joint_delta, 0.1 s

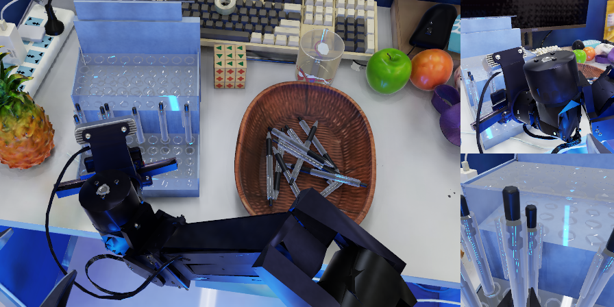R joints 56 137 86 38 41 8, 436 137 91, 95 24 -20, 24 -97 0, 9. L joints -19 3 1 2 15 2, 216 185 185, 83 -55 -2, -55 -83 -1, 88. Camera -3 -1 724, 55 -5 -83, -4 -100 4

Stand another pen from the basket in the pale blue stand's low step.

R499514498517496500491
